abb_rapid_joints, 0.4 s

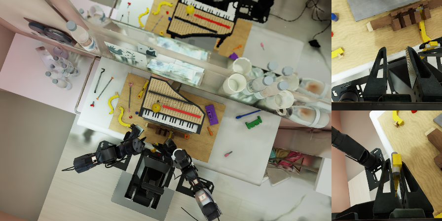R joints 50 96 -62 -8 32 19, 199 54 186, 6 92 -39, 82 -27 -51, 8. L joints -50 94 -115 79 10 -34, 221 131 250, 43 -30 -85, -25 -94 21, 24. Camera 329 46 1296, 6 2 -100, 36 -93 0
T_ROB_R: MoveAbsJ [50.1,96.0,-61.7,-8.2,32.3,18.9], vmax, fine, tool0;
T_ROB_R: g_MoveTo 7.9;
T_ROB_L: MoveAbsJ [-49.7,93.8,-114.6,78.6,10.5,-34.1], vmax, fine, tool0;
T_ROB_L: g_MoveTo 24.0;

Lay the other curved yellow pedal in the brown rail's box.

T_ROB_R: MoveAbsJ [46.2,95.7,-60.9,-5.4,38.9,32.5], vmax, fine, tool0;
T_ROB_R: g_MoveTo 0.0;
T_ROB_L: g_MoveTo 24.7;
